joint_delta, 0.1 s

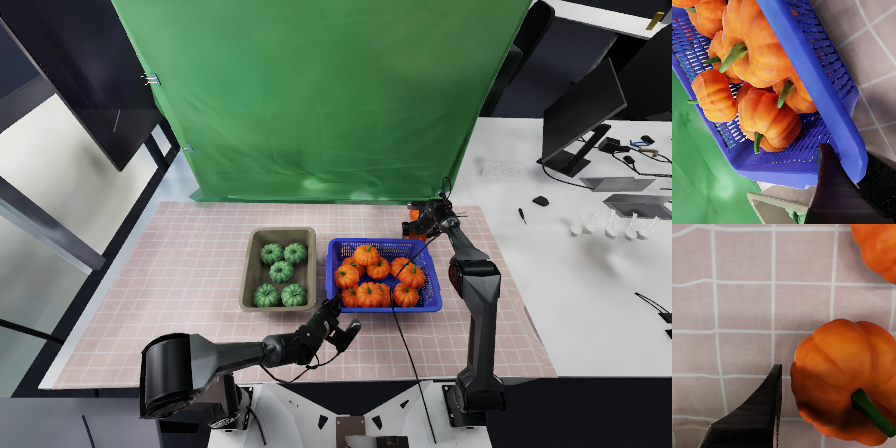R joints 1 136 -118 3 62 0, 535 -279 32, 24 3 -97, 1 -100 -3, 90. L joints -68 83 -36 73 32 1, 225 43 92, 66 -28 -70, -52 50 -69, 18. Camera -68 57 852, 62 -3 -78, -1 -100 3

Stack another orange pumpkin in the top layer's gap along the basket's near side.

R497506505494499502489 L500500500500500500495
